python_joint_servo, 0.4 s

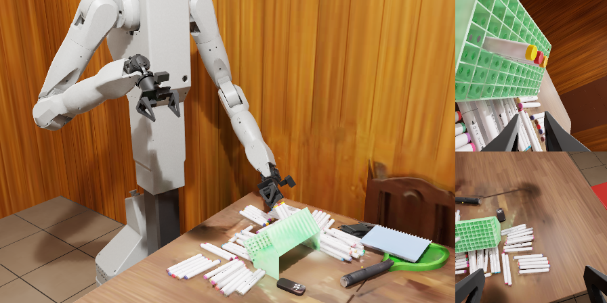R joints 14 -31 10 142 -68 -54 -60, 439 -212 522, 78 1 -63, 0 -100 -2, 89. L joints 3 22 -25 -55 69 5 46, 542 167 135, 73 -68 -10, -30 -45 84, 22. Torso joints -37. Base. Head 8 66. Camera 1685 -936 920, -74 58 -34, 62 79 0
right.servo_j([0.237, -0.540, 0.170, 2.471, -1.196, -0.949, -1.039])
right.gripper.move(0.089)
left.servo_j([0.045, 0.382, -0.434, -0.967, 1.197, 0.087, 0.795])
left.gripper.move(0.022)
torso.move(-0.037)
base.move(0.000, 0.000, 0.000)
head.move(0.143, 1.158)

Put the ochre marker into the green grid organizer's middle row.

left.servo_j([0.096, 0.389, -0.508, -0.865, 1.046, -0.131, 0.929])
left.gripper.move(0.023)
head.move(0.143, 1.159)
